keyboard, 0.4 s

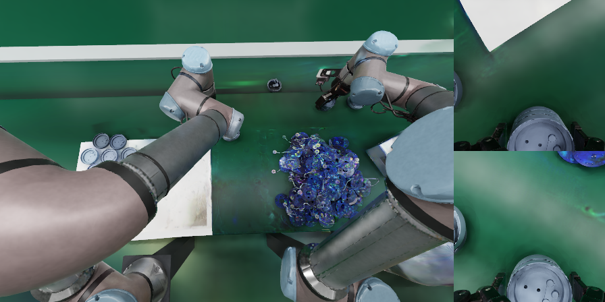R 432 708 426, 0 100 0, -87 0 -50, 77. L -64 710 388, 4 100 6, -88 0 48, 76. Camera 723, 1 96 29, 100 -1 0

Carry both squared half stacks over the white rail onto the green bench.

R> s1 i3 e38 x1 L> a2 f2 s3 i11 l6
